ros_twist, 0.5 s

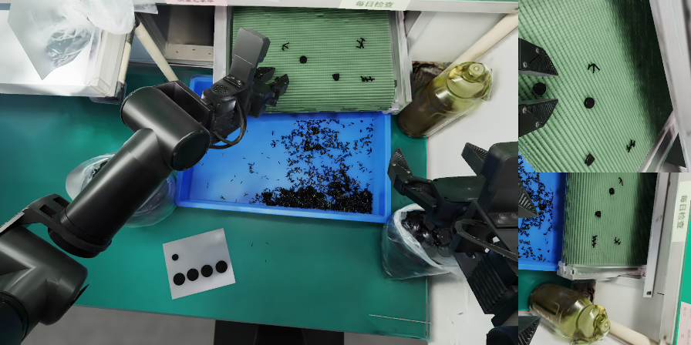R 318 -233 299, 78 1 -62, 9 -99 10, 103. L 502 43 194, 66 -38 -65, -49 -87 0, 27. Camera 159 20 791, 19 8 -98, 7 -100 -7

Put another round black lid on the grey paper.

right_twist: {linear: {x: 0.000, y: 0.000, z: 0.000}, angular: {x: 0.00, y: 0.00, z: 0.00}}
right_gripper: {position: 0.103}
left_twist: {linear: {x: 0.000, y: 0.000, z: -0.002}, angular: {x: 0.00, y: -0.01, z: 0.02}}
left_gripper: {position: 0.007}
